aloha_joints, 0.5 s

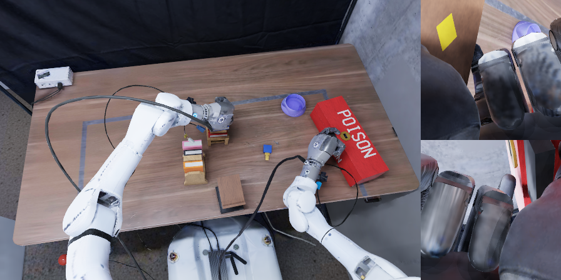R joints -60 -31 -33 -84 -141 -60 54, 483 -462 89, 14 -90 -40, -65 22 -72, 48, tips -57 -136 240, -53 -194 241, -25 -147 137, -3 -149 134, 15 -155 126. L joints 2 26 54 -81 132 -49 37, 645 -42 157, 81 -14 -57, -17 -99 -1, 62, tips -79 131 229, -82 209 228, -35 153 129, -16 156 127, 5 164 120. Camera 117 77 1038, 43 -8 -90, -18 -98 0
[0.032, 0.452, 0.944, -1.409, 2.303, -0.848, 0.641, 0.66, -0.079, 0.131, 0.229, -0.082, 0.209, 0.228, -0.035, 0.153, 0.129, -0.016, 0.156, 0.127, 0.005, 0.164, 0.120, -1.051, -0.535, -0.576, -1.460, -2.466, -1.053, 0.935, 0.51, -0.057, -0.136, 0.240, -0.053, -0.194, 0.241, -0.025, -0.147, 0.137, -0.003, -0.149, 0.134, 0.015, -0.155, 0.126]

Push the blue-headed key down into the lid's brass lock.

[0.030, 0.456, 0.937, -1.417, 2.300, -0.852, 0.643, 0.87, -0.083, 0.121, 0.228, -0.086, 0.215, 0.227, -0.035, 0.153, 0.129, -0.016, 0.156, 0.127, 0.005, 0.164, 0.120, -1.097, -0.554, -0.611, -1.588, -2.506, -0.956, 0.967, 0.42, -0.055, -0.140, 0.240, -0.052, -0.192, 0.241, -0.025, -0.147, 0.137, -0.003, -0.149, 0.134, 0.015, -0.155, 0.126]
